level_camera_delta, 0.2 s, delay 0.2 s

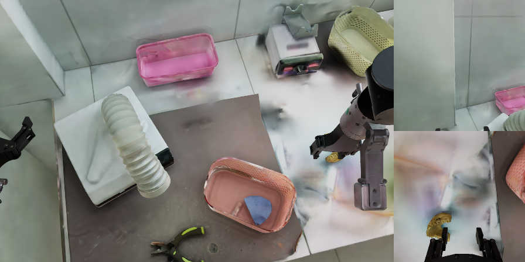R 277 677 251, 1 100 0, -100 1 1, 46. L -334 545 254, 5 28 96, 100 -2 -5, 71. Camera 767, 0 91 41, 100 0 0

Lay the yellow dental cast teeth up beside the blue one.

R557518538500518501499
